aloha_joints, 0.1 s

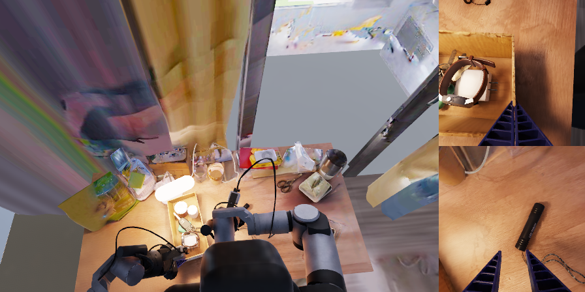R joints -65 -25 75 -100 -33 94 22, 373 -50 74, 46 -18 -87, -37 -93 -1, 34. L joints 9 62 -23 -125 73 47 143, 209 156 65, 14 -63 -76, -98 -22 0, 3. Camera 52 11 1235, 49 -2 -87, -8 -100 -2
[0.158, 1.083, -0.396, -2.182, 1.271, 0.821, 2.489, 0.03, -1.140, -0.437, 1.314, -1.751, -0.567, 1.649, 0.377, 0.33]

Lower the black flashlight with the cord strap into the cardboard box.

[0.158, 1.083, -0.396, -2.182, 1.271, 0.821, 2.489, 0.00, -1.126, -0.408, 1.276, -1.661, -0.577, 1.678, 0.451, 0.33]
